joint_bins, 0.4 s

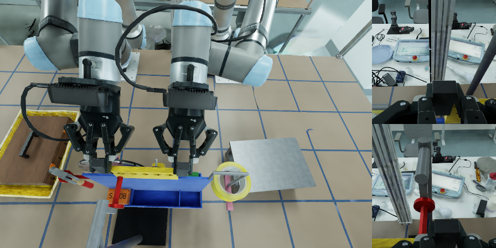R joints 101 -73 83 -155 -101 6, 756 -147 439, 81 -4 -58, -3 -100 2, 27. L joints -110 -115 -74 -27 104 -11, 761 27 440, 82 -4 -57, -4 -100 2, 27. Camera 860 13 813, -48 5 -87, 1 100 5

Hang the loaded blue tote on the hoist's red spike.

128 130 126 128 128 128 1 128 126 131 127 128 128 0
